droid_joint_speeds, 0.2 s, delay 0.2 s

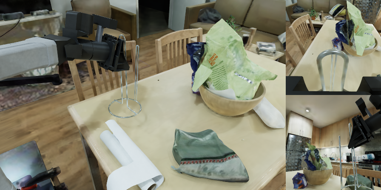R joints 27 92 83 -14 20 6, 454 166 278, 93 8 -37, 10 -99 4, 28. Camera 134 -363 603, 49 64 -59, 79 -61 0

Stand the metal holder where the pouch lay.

[0.18, 0.20, 0.00, 0.21, -0.06, -0.03, 0.70]
